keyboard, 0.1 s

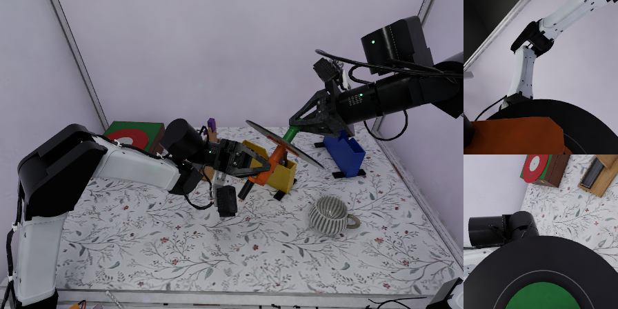R 120 285 420, -79 53 31, 61 73 31, 20. L 61 354 372, 84 -18 -52, 47 73 49, 20. Camera 654, -1 65 76, 100 2 0

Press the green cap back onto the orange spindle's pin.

R> x20 L> x20
